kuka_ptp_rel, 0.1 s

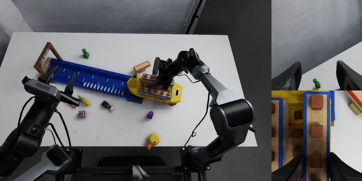R joints 32 107 -77 19 58 -71, 355 -136 120, 7 34 -94, 97 -24 -1, 31. L joints -46 40 -50 51 36 -26, 242 212 391, 96 -25 -15, -29 -87 -39, 47. Camera -6 2 851, 38 -2 -92, -1 -100 2

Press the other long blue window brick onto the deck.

R: PTP_REL {A1 0.06, A2 0.25, A3 0.06, A4 0.04, A5 -0.30, A6 -0.03}
R: GRIP(0.0)
L: GRIP(47.2)
